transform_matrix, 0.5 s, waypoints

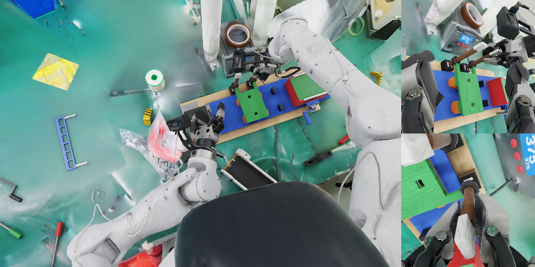R 557 -270 117, 7 25 -96, 95 -31 -1, 14. L 439 -73 223, 90 -39 -21, -13 -68 72, 70. Camera 193 25 1044, 21 -5 -98, -25 -97 0
right matrix: 0.299 0.951 0.074 0.557 0.917 -0.308 0.252 -0.270 0.262 -0.008 -0.965 0.117; gripper: 0.014
left matrix: 0.424 -0.126 0.897 0.439 0.620 -0.682 -0.388 -0.073 0.660 0.721 -0.211 0.223; gripper: 0.070

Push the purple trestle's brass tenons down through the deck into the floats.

right matrix: 0.299 0.951 0.074 0.557 0.918 -0.308 0.251 -0.269 0.262 -0.007 -0.965 0.118; gripper: 0.026
left matrix: 0.424 -0.123 0.897 0.439 0.621 -0.682 -0.387 -0.073 0.659 0.721 -0.212 0.223
